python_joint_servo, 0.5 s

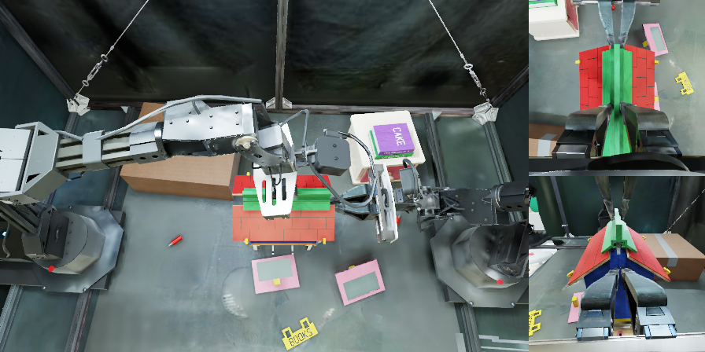R joints -29 -9 70 -33 -66 15, 67 -110 196, -4 100 0, 100 4 0, 0. L joints 8 16 -22 -2 79 5, 63 -17 255, 0 -30 -95, -100 -3 1, 7. Camera -154 8 792, 42 3 -91, 3 -100 -1
right.servo_j([-0.505, -0.163, 1.221, -0.581, -1.151, 0.266])
right.gripper.move(0.000)
left.servo_j([0.143, 0.271, -0.383, -0.033, 1.373, 0.092])
left.gripper.move(0.007)

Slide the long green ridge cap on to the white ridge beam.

left.servo_j([0.143, 0.262, -0.370, -0.031, 1.361, 0.087])
left.gripper.move(0.020)
